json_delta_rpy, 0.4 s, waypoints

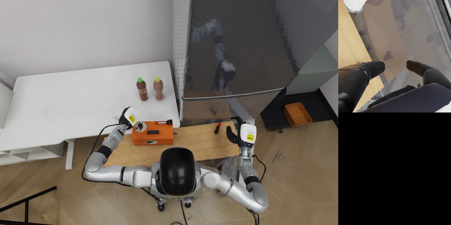R 282 -312 222, 77 39 -51, 63 -34 70, 38, tips -19 97 189, -20 148 198, -18 101 111, -37 101 107, -57 105 101. L 370 265 133, 38 29 -88, 74 -67 10, 34, tips 10 97 191, 12 147 196, 12 102 112, 31 108 109, 50 113 101. Camera -112 24 1120, 46 -1 -89, -3 -100 -1

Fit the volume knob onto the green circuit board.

{"right": {"position": {"x": 0.0, "y": 0.1, "z": 0.0}, "grip": 0.42, "thumb": {"thumb_x": 0.0, "thumb_y": 0.8, "thumb_z": -0.4}, "index": {"index_x": 0.0, "index_y": -0.2, "index_z": -0.1}, "middle": {"middle_x": 0.0, "middle_y": 0.0, "middle_z": -0.1}, "ring": {"ring_x": -0.1, "ring_y": -0.1, "ring_z": 0.2}}, "left": {"position": {"x": 46.8, "y": 68.6, "z": -69.9}, "rotation": {"roll": 1.7, "pitch": -2.6, "yaw": 9.3}, "grip": 0.40, "thumb": {"thumb_x": 0.0, "thumb_y": 0.7, "thumb_z": -0.3}, "middle": {"middle_x": 0.0, "middle_y": 0.0, "middle_z": -0.1}, "ring": {"ring_x": 0.0, "ring_y": 0.0, "ring_z": -0.1}}}
